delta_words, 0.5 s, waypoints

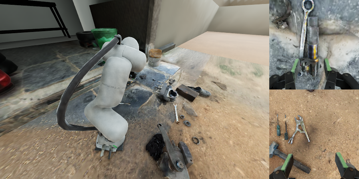R 151 311 -574, 46 89 0, 1 0 -100, 90. L -42 586 839, -6 100 6, 77 9 -63, 58. Camera 714, 0 69 73, 100 0 0

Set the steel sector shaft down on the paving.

R right 0 tipaway 0 open 1 L left 1 down 65 tipaway 10 tipleft 12 open 1
